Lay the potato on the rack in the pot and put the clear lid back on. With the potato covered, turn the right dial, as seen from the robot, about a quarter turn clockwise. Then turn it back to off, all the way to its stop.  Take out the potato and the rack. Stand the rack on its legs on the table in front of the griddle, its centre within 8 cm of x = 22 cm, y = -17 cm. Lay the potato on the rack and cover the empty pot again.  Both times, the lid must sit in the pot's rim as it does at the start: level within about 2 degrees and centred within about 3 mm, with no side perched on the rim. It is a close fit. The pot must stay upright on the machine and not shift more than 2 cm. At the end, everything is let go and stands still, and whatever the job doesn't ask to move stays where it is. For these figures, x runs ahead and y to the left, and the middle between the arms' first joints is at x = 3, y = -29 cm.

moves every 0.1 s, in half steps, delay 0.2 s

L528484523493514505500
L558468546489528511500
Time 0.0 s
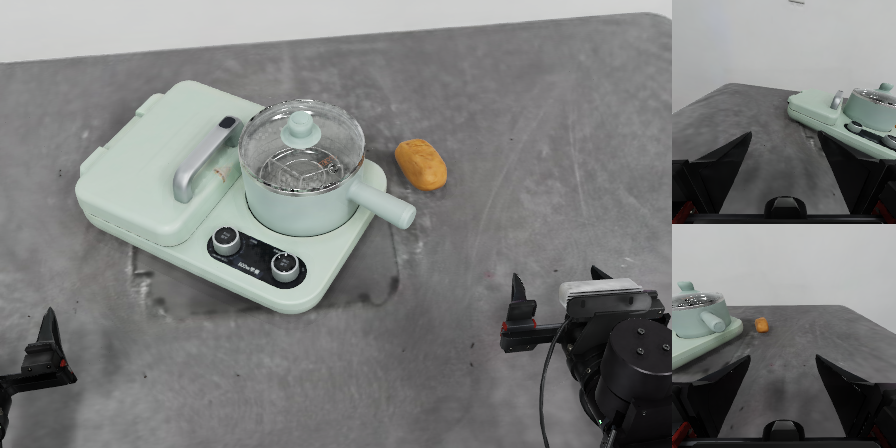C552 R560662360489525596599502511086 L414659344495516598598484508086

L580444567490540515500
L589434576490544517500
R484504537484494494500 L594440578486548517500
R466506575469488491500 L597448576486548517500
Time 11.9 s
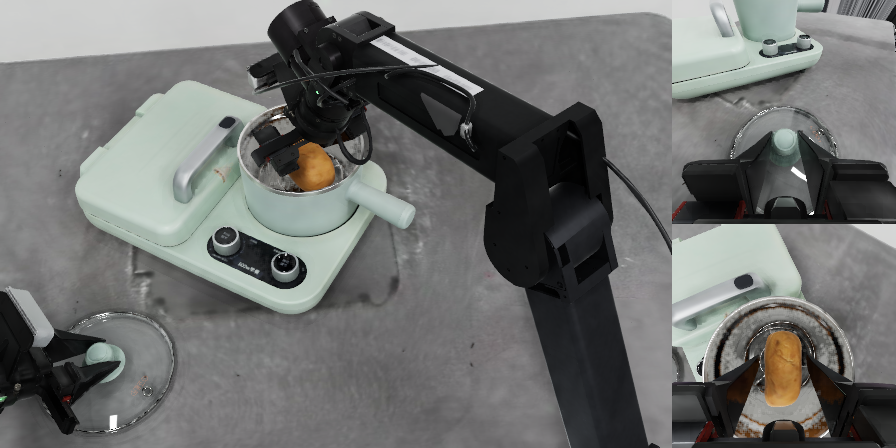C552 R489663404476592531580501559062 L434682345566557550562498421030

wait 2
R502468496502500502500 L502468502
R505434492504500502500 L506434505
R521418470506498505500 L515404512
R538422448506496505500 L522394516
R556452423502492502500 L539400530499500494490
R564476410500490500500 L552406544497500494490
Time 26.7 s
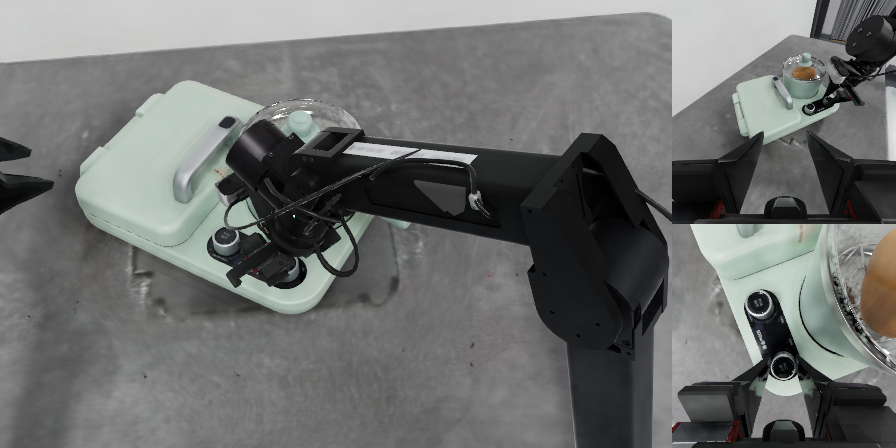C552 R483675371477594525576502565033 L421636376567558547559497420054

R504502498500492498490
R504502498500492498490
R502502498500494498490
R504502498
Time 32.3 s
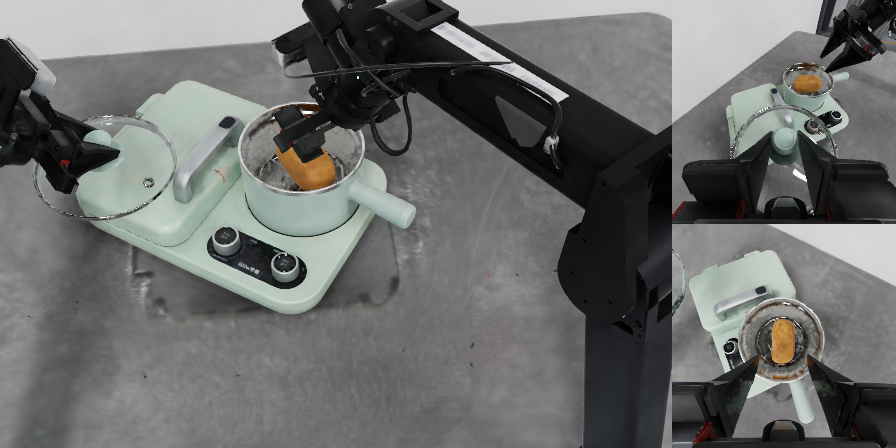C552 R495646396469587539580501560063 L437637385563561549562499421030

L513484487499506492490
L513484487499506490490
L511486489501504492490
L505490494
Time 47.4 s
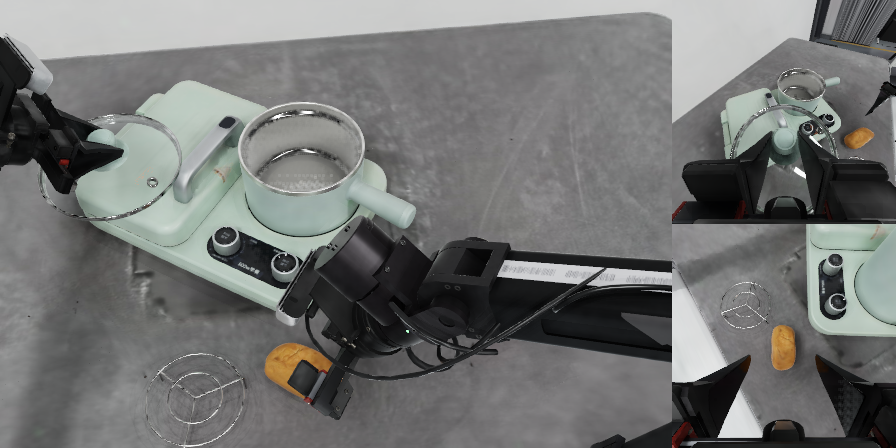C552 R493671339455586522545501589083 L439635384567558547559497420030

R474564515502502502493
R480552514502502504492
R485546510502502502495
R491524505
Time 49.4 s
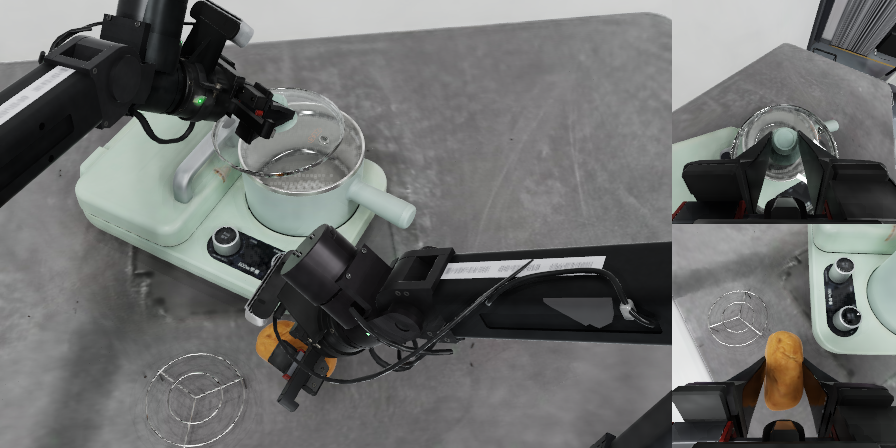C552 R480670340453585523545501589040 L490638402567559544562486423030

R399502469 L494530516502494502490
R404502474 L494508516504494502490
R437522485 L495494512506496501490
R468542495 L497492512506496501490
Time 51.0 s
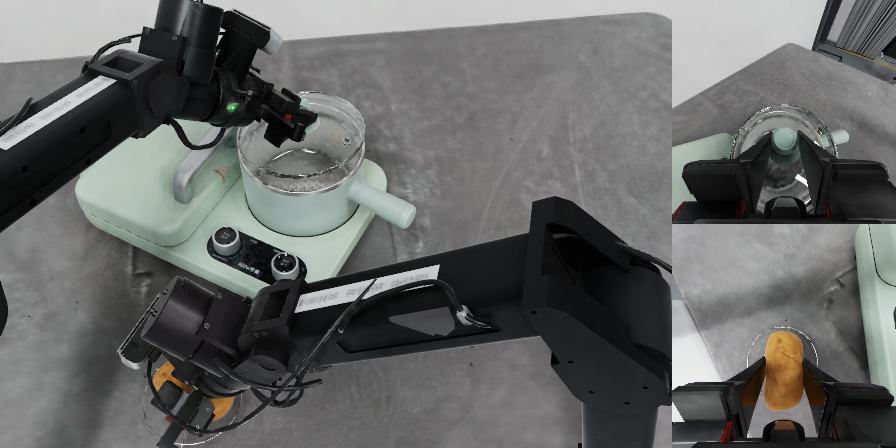C552 R458679333454586522544501590042 L490643404566559547565487425030

R500500500500500500533 L502518500
R500500500500500500527 L500520500
R500500500500500500508 L500516502
R517462490 L497510508
R534424481 L493506511
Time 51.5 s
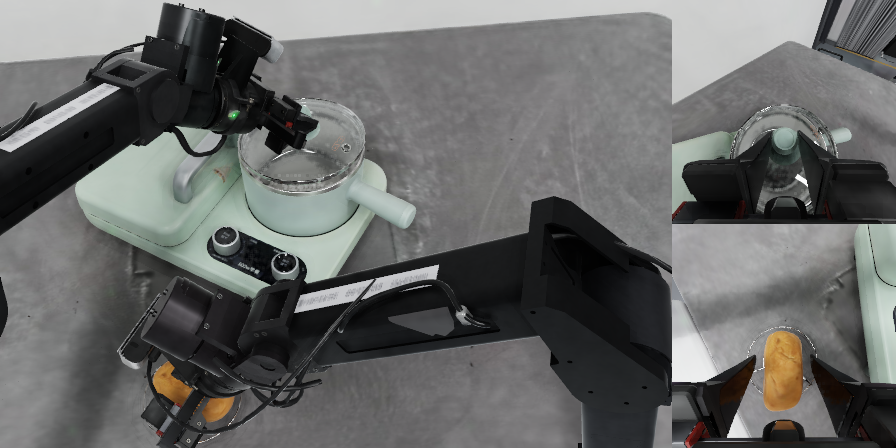C552 R459678333454586522545501590072 L490646404566559547565487425030

R553400475500500500510 L495510510504504504490
R559402470500500500510 L500512504509510509490
R555430472498500498510 L504514498513512511490
R542448478498500498505 L505516494513512511490
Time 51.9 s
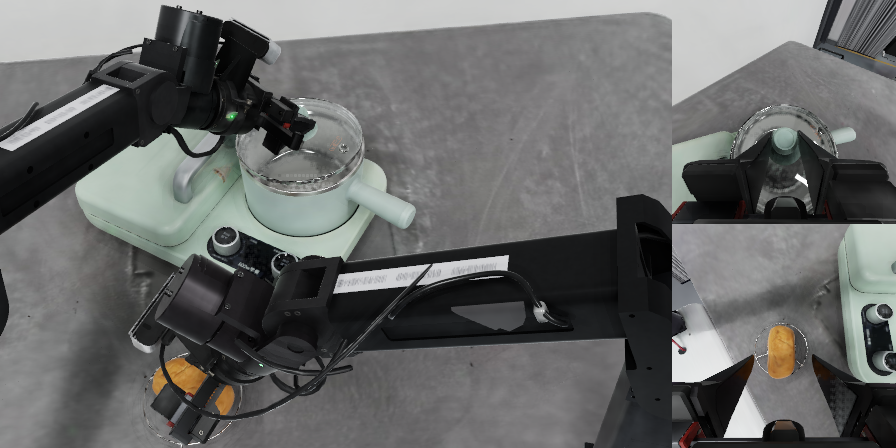C552 R468661329453585523545501589082 L490647405566559547563492423030

R524474486 L502514496507508507490
R511488495 L500506498504504502490
R504496498
R502496498 L500504500
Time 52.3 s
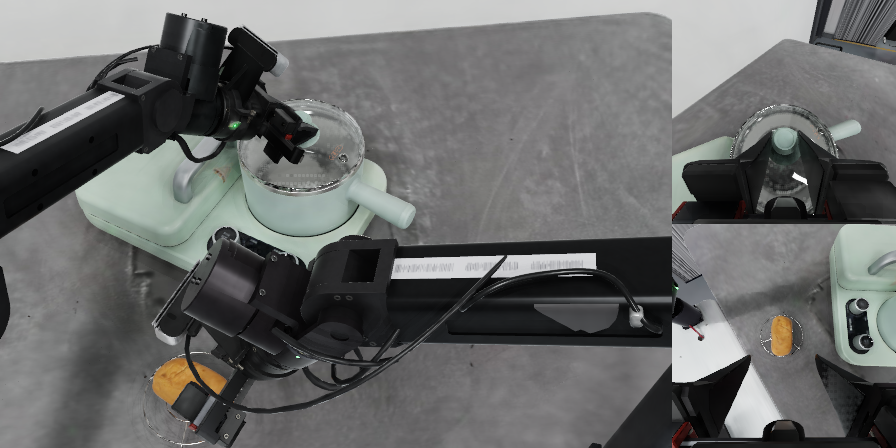C552 R472657327454586522545501589085 L490648404566559547560497420030

R500496498 L500504500
R502496498 L500506500
R500496498 L500506500
L500504500
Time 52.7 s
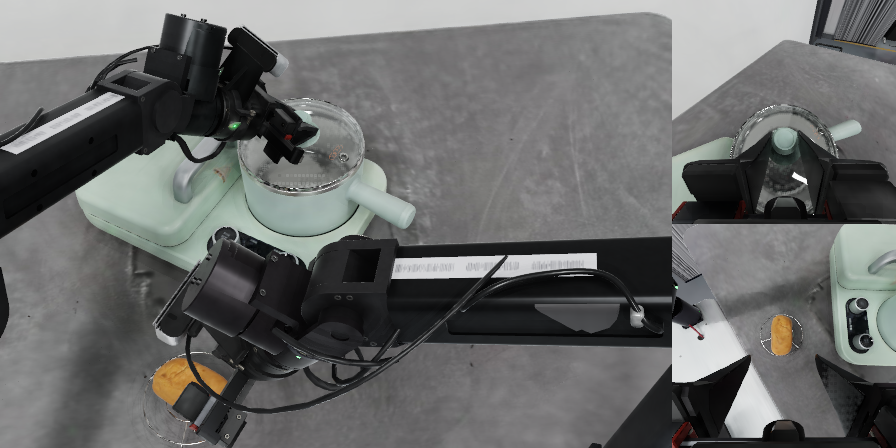C552 R472657327454586522545501589085 L490648404566559547560498420030

L500504500
L500504498
L498504498
L498504500
L500504500
L500504500
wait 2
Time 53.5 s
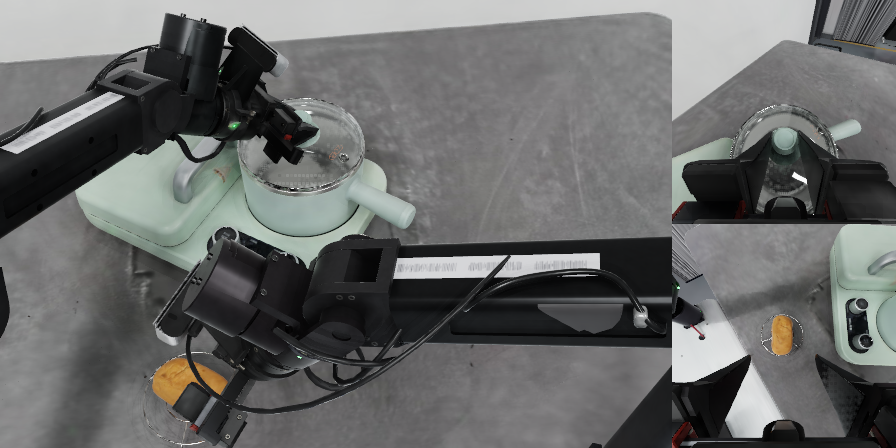C552 R472656327454586522545501589085 L490648404566559547559498419030

hold
hold
L498502500500500502522
L498502500500500502522
L498502500500500502518
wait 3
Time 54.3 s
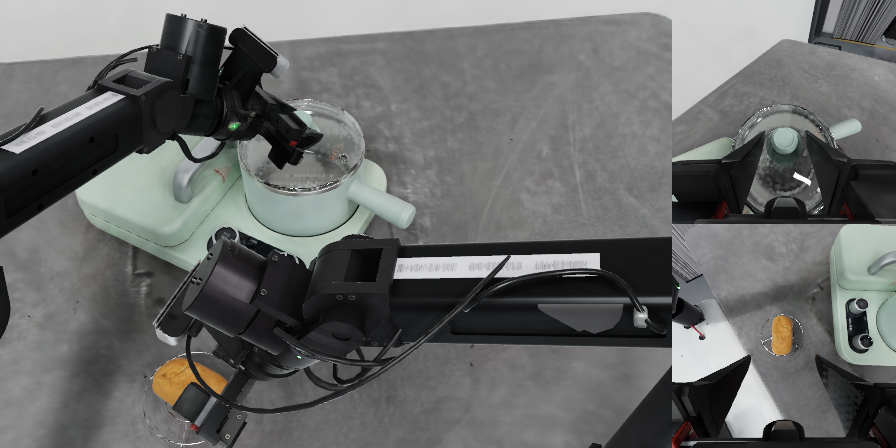C552 R472656327454586522545501589085 L490648404566559547559498419050

hold
L481480486500500500515
L463460470500500500515
L450444463500500498522
L452444461500500498515
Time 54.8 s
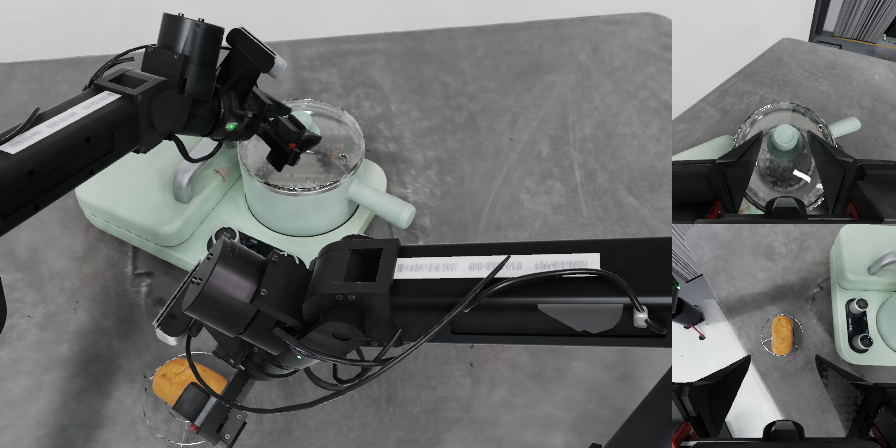C552 R472656327454586522545501589085 L486644402565559548560499420067

L462462464498502500515
L473474471496502500508
L486488482
L495498489
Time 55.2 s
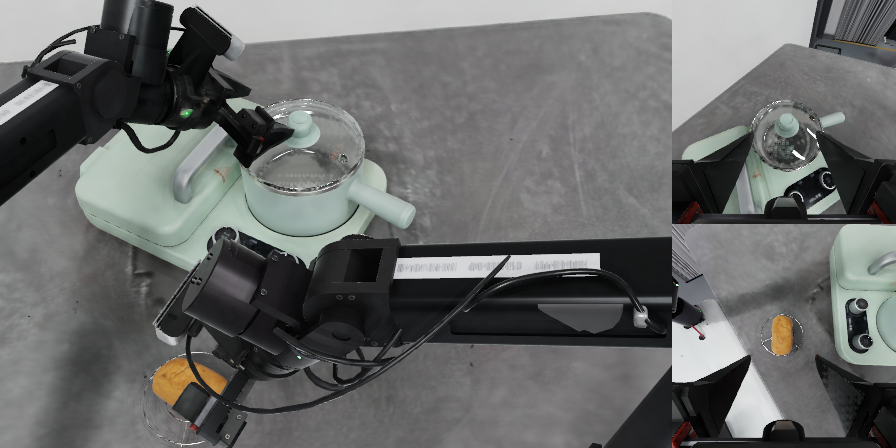C552 R472656327454586522545501589085 L479636397565559548560499420084

L501498494
L503498494
L503498494
L503498494
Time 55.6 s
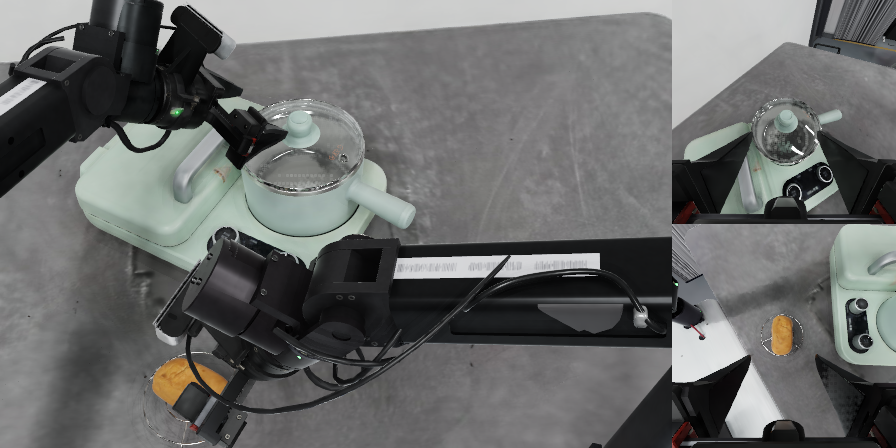C552 R472656327454586522545501589085 L478636396565560547560498420084

L502498496
hold
hold
hold
hold
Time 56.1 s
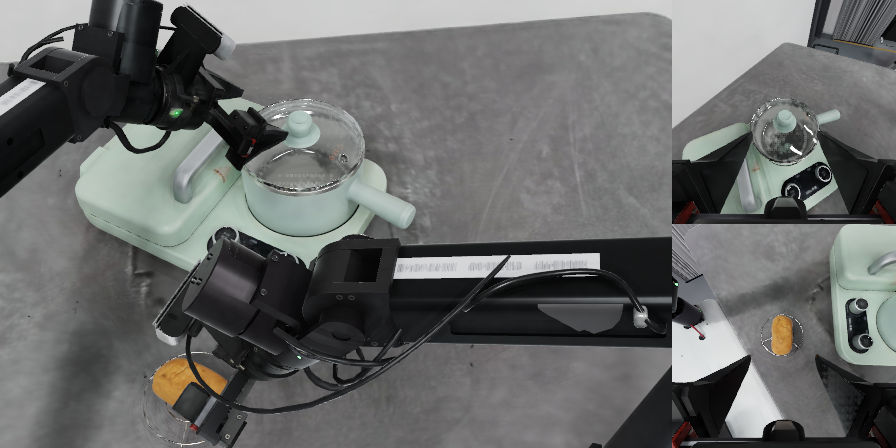C552 R472656327454586522545501589085 L479636396565559547560497420084

hold
hold
hold
hold
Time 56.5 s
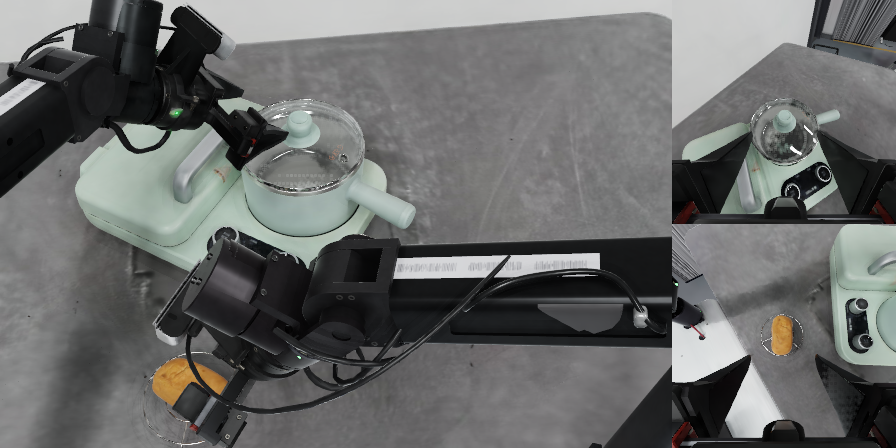C552 R472656327454586522545501589085 L479636396565559547560497420084

hold
hold
hold
hold
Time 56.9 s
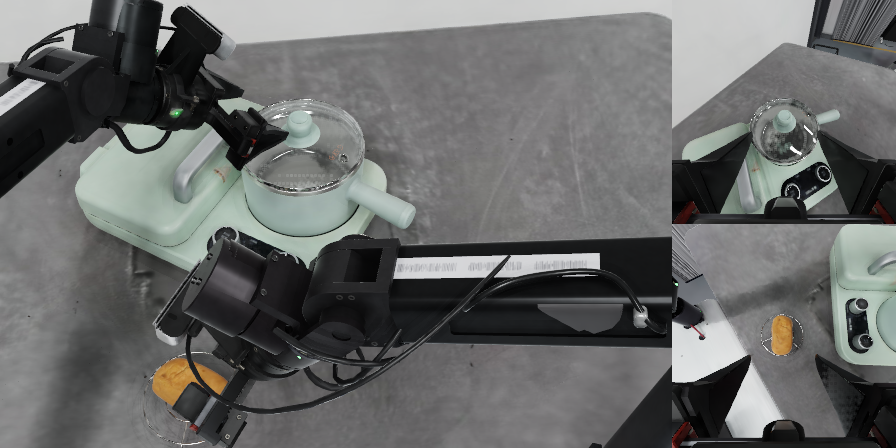C552 R472656327454586522545501589085 L479636396565559547560497420084

hold
hold
hold
hold
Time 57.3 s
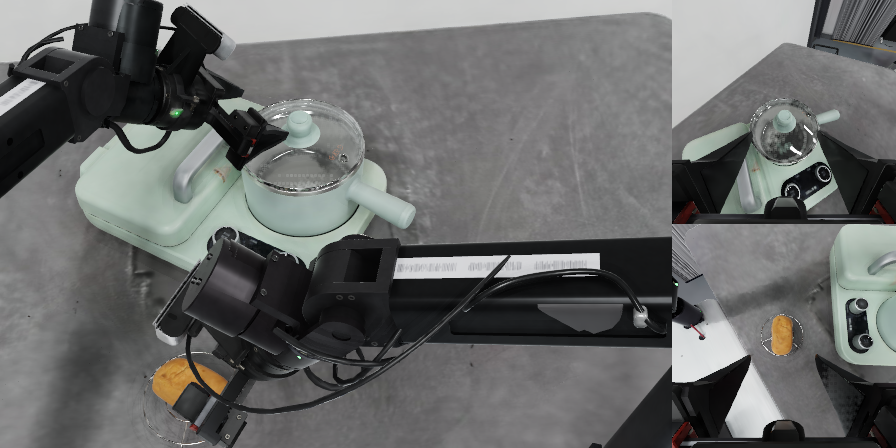C552 R472656327454586522545501589085 L479636396566559547560497420084

done
